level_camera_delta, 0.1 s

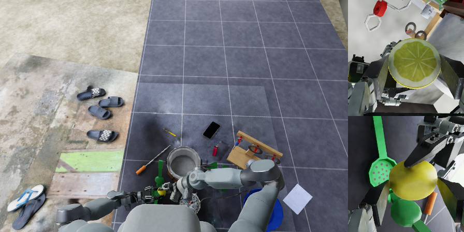R -87 1280 189, -68 72 -8, -72 -66 20, 57. L -92 1288 187, 99 2 17, -15 54 82, 58. Camera 1434, -1 87 49, 100 1 0

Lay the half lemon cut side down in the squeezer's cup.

R500500500500500500459 L500500500500500500517
